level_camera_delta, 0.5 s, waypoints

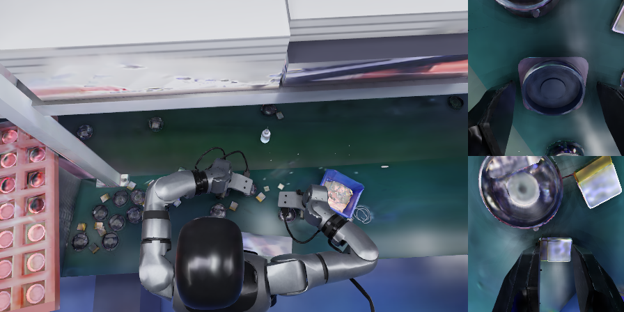R 216 988 196, 0 100 -1, 15 1 99, 24. L -40 987 269, -1 100 0, -26 -1 -96, 65. Camera 1000, 0 93 36, 100 0 0

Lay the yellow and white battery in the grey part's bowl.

R493490500500500501493 L483455497500503498501
